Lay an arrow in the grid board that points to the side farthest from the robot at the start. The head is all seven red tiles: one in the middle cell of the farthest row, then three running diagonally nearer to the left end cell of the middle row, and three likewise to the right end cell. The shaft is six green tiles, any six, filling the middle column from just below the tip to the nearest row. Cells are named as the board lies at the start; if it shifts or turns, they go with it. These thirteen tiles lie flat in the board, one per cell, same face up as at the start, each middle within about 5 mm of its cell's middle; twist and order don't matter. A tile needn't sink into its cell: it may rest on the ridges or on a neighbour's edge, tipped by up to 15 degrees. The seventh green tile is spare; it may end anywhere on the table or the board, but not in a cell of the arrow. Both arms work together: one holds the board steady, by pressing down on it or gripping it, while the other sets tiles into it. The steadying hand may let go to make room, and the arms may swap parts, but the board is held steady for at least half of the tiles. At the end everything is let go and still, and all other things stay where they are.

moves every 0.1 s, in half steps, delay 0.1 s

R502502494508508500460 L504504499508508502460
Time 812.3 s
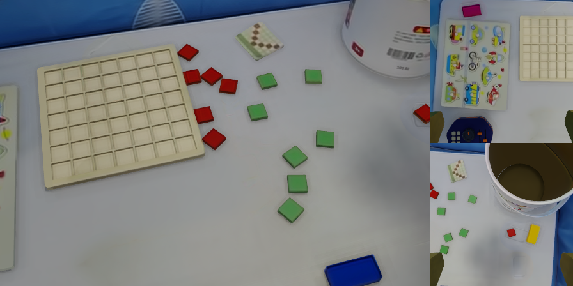C556 R571565350487588545596500528094 L438564313487589544596501527094

R503502490516514501460 L510506501515516505460
R508530488520532504466 L517540514523538507460
R510554488520546504484 L526568525525556508460
R514588490515560507493 L531614535518574503465
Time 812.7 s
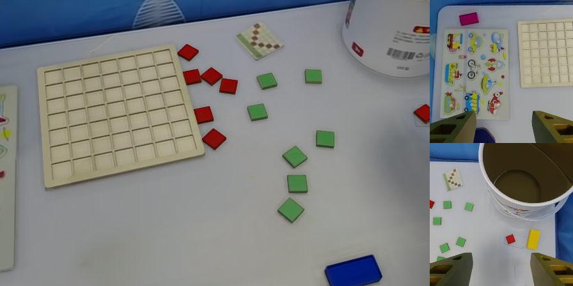C556 R571569351490584554598499521043 L438570315488585551598502519033

R520604496514570509500 L534640546515584498484
R525616500516582509500 L536640547518590497500
R529620501518590510500 L540628546521592498500
R533634502515594505500 L543616545524590497500
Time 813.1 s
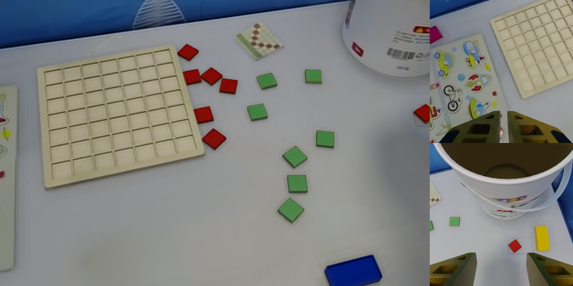C556 R571586351502580560600501495039 L439591320506582557599502488004

R536644505512598502500 L541608544526588496500
R536638505513598498500 L533596550529586494500
R537628503518596497500 L524586556533584496500
R531594508526588498500 L522570551533576496500
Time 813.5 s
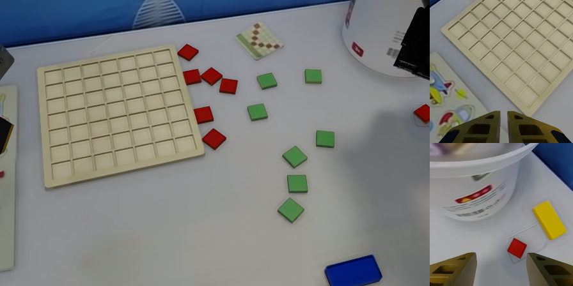C556 R573612352527578556589502454039 L443613327532578554586500449004

R527572515532582499500 L517552552534568498500
R517538518532564499500 L507518552537552501500
R510516520527548500500 L503500545533540502500
R508506513520530498500 L506498527523526499500
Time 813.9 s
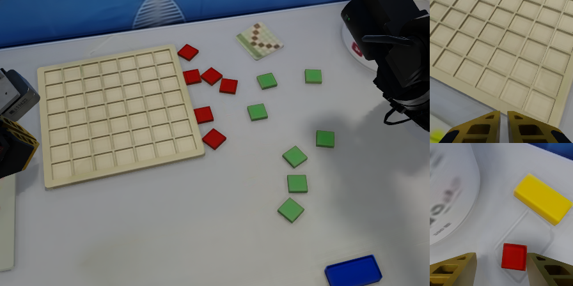C556 R577630352549575545565503424039 L446629331552573545565500424004

R506508506510516495500 L510504514513516493500
R503502505508508494500 L512502510509510492500
R500494508508504496500 L507494513508506494500
R500490508508502496500 L504488514509504497500
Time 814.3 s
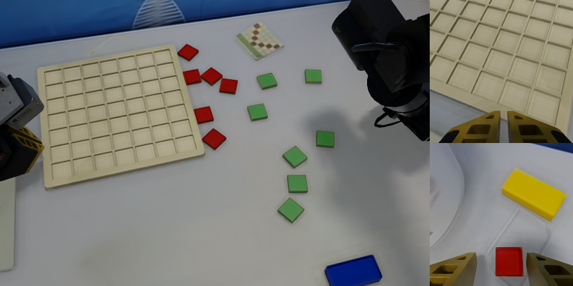C556 R579633352555573541556505417039 L447632332557570542558503418004

R500492508506502495500 L504486514509504497500
R500490508506502495500 L504486514509504497500
R500492508506502495500 L504486514509504497500
R498492508 L502488513508502496500
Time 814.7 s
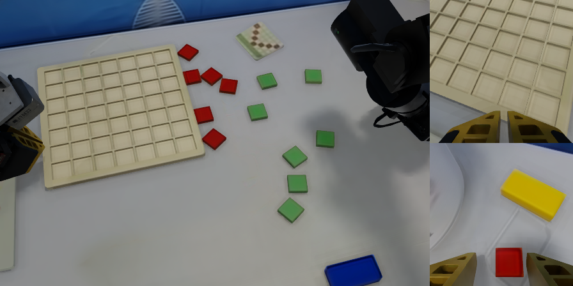C556 R579633352556572541555505416039 L447631332558570543557503418004

R498492508 L500490513507502498500
R498492508 L501494511
R498494508 L500498506
R496496505
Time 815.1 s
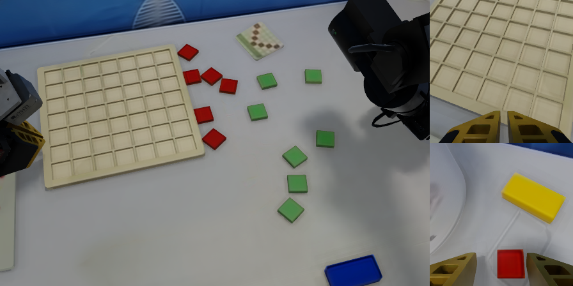C556 R579633352557570542554506416039 L447630333559567544556505418004

hold
hold
hold
hold
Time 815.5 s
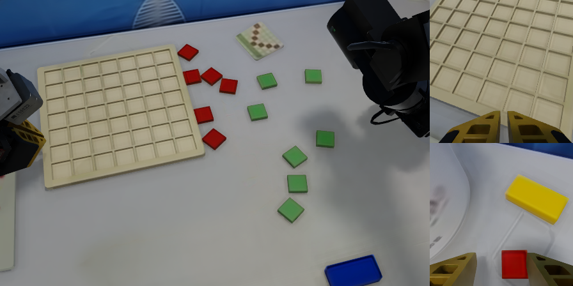C556 R578632353557570543554507416039 L447630334559567544556505417004

R501492503 L499478504503500503500
R500482508500498500500 L498454508508500507500
R506508500496498499500 L502488501501500503500
R512536489490496497500 L509526492495498496500
R517544480485498493500 L511538487490498493500
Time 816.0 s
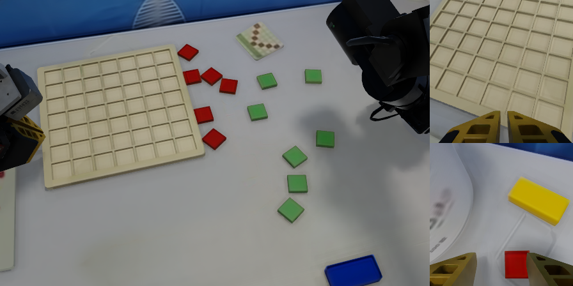C556 R578631354557570543555507417039 L447629334559567545556506417004

R521548467478498491500 L515544478485498489500
R517530472483498493500 L518546468486498491500
R515520478489498496500 L518548462489498495500
R513518477488500498500 L516538463491498495500
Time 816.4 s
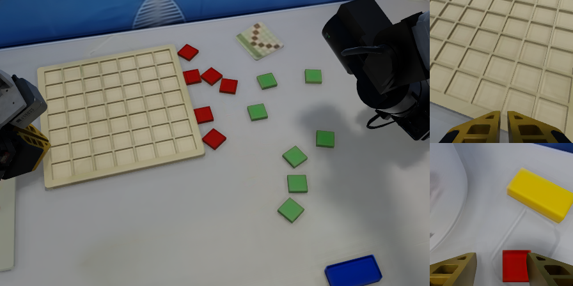C556 R578635353558570541556502417039 L448634334561567543556502417004

R513520477490500499500 L512528468491498495500
R513518479490500499500 L510530469489498496500
R513518479490500499500 L508530469488498498500
R511518478490500499500 L507528471488498498500
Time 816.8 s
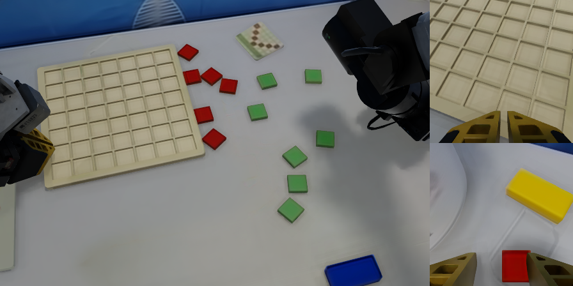C556 R579635353559570541556501417039 L449634333562565543556503417004

R508518482491500501500 L507528471488498498500
R505516485493502502500 L505528472487498500500
R504516487492502504500 L502528473487498502500
R502516488494502505500 L501526475487500502500
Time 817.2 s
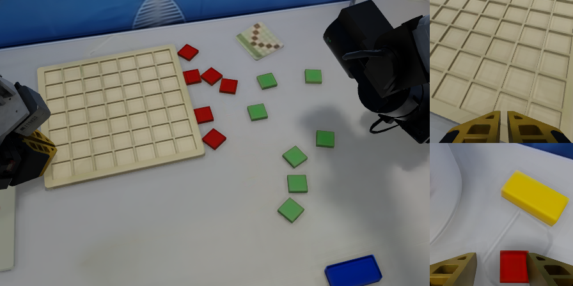C556 R580635352560569540557499418039 L450634333563564544556502417004

R501516490494502505500 L501526477488500505500
R502516488494502505500 L501526477488500505500
R502516488494502505461 L501526477488500505500
R502516488494502505461 L501526477486498504500
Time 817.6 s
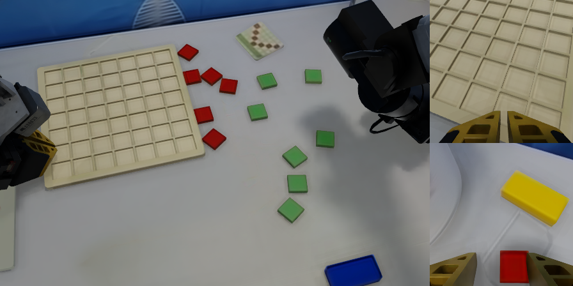C556 R580635352561568540556498417027 L450634333563563545556502417004

R493514496495500509487 L501526477486498504500
R494514494495500509500 L501526477486498504500
R494514494495500509500 L501526477486498504500
R494514494495500509500 L501526475486498504500
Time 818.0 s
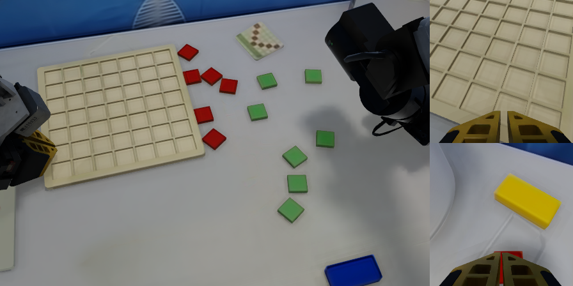C556 R581635351562568539556497417000 L450634333563563545556503417004

R484468516515498513500 L501526475486498504500
R476424536532498518500 L501526475486498504500
R446410544537488522500 L501526475486500504500
R424406548536480518500 L501526475484500503500
R374438542524460512500 L501526477486500504500
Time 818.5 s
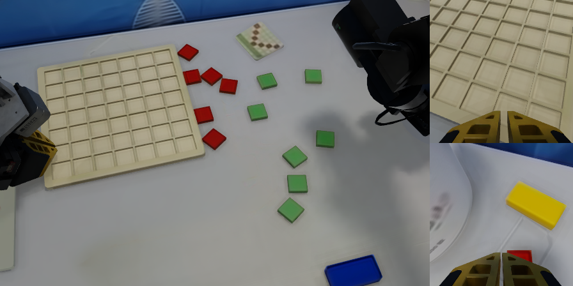C556 R578629354556569547557509419000 L450634333563563545556503417004

R334460540515446507500 L498526479486498504500
R315470534510438503500 L498526479486500504500
R315474530506436500500 L501526477486500504500
R318470525507436498500 L498526479486498504500
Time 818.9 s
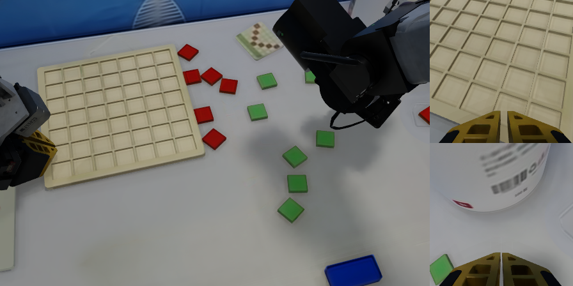C556 R554627357538568563578514439000 L450634333563563545556503417004

R317466522507434498500 L498526479486498504500
R316464520506432495500 L501526477486498504500
R316466518506430494500 L498526479486498504500
R314466517506428494500 L501526477486498504500
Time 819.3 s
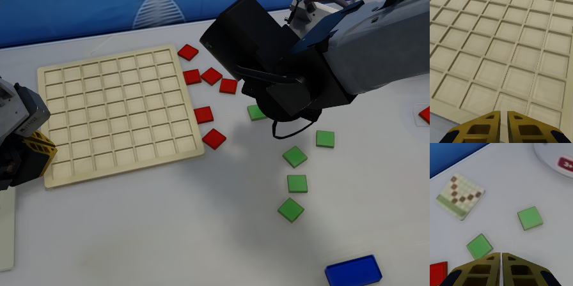C556 R526626360515567573594513469000 L450634333563563545556503417004

R315466515507428492500 L501526477486498504500
R324466512507432492500 L501526477486498504500
R334466509508434494500 L501526477486498504500
R381492498503446490500 L501526477484498503500
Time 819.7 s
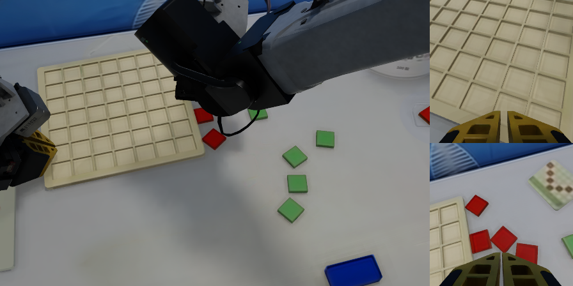C556 R500626362492567574600510502000 L450634333563563545556503417004

R422516488498458485500 L501526475484498503500
R454512488499474489500 L499526477486498504500
R460492494503484499500 L499526477486500504500
R462470501505490506500 L501526477486498504500
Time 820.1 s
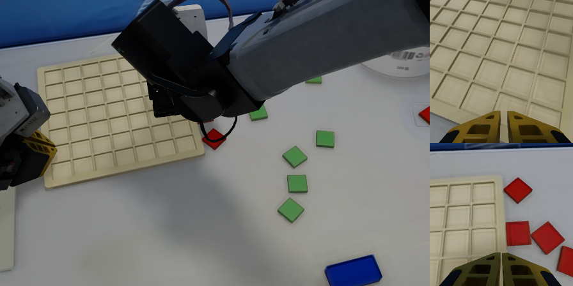C556 R492632360485571569598501520000 L450634333563563545556503417004

R465466504506492506500 L500526479486498504500
R465464504508494509500 L501526477486498504500
R467466504508494509500 L501526477486498504500
R472470502506496506500 L501526477486498504500
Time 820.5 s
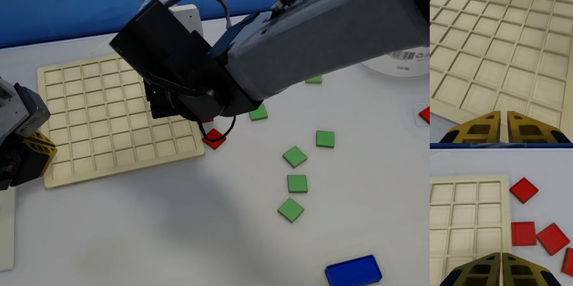C556 R491632360483571568597501523000 L450634333563563545556503417004

R483478501505498506500 L501526477484498503500
R491486501 L501526475484498503500
R499492502 L499526477486498504500
R499492502 L498526479486500504500
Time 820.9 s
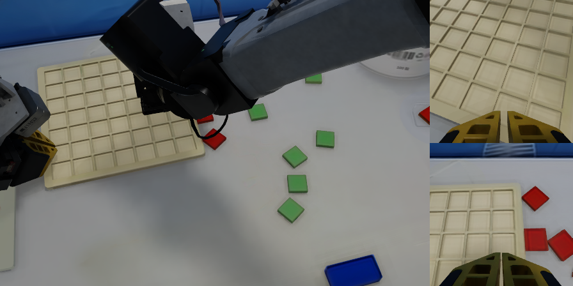C556 R487629360480569569597503525000 L450634333563563545556503417004

R499492502 L499526477486498504500
R501492503 L500526479486498504500
R501492503 L501526477486498504500
R501494503 L499526477486498504500
R502494501 L501526477486498504500
R502494501 L501526477486498504500
R502496501 L501526477486498504500
R502496501 L501526477484498503500
R502496501 L501526475484498503500
R502496501 L501526477486498504500
L499526477486498504500
L501526477486498504500
L501526477486498504500
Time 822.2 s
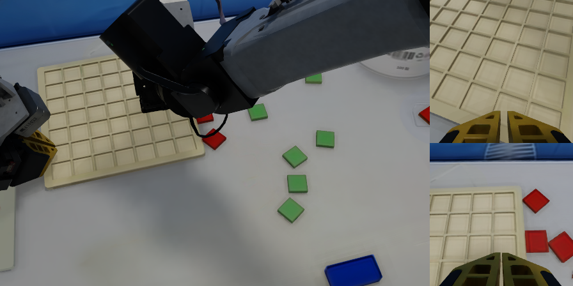C556 R487628360479568570597504525000 L450634333563563545556503417004

L501526477486498504500
L501526477484498503500
R525484500503510497540 L501526477484498503500
R549466498506520495540 L499526477486498504500
R600472494504540499528 L499526477486500504500
R642490490503556503507 L501526477486500504500
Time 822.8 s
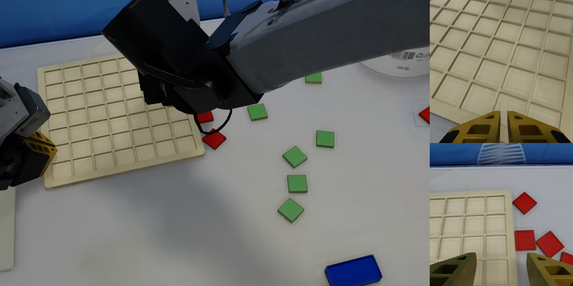C556 R491624360484567572598502520041 L450634333563563545556503417004

R669512488498568506500 L500526479486498504500
R680520494498574508500 L498526479486498504500
R680516495501576511500 L499526477486498504500
R676512494504576514500 L499526477486498504500
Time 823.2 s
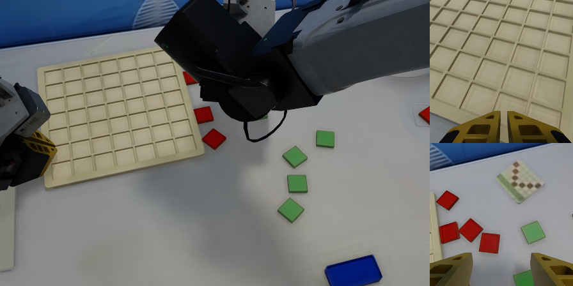C556 R516624357506568573599503489046 L450634333563563545556503417004

R674512492504576514500 L501526477486498504500
R675514490504574514500 L501526477486498504500
R675514490505574512500 L501526477486498504500
R674514487505572512500 L501526477484498503500
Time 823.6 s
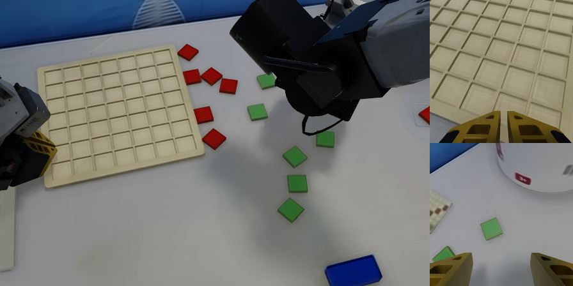C556 R541624357526568568590509457046 L450634333563563545556503417004

R662516486506566508500 L501526477484498503500
R652518485505560506500 L499526477486498504500
R618542478492546498500 L499526477486498504500
R590562474480534492500 L498526479486498504500
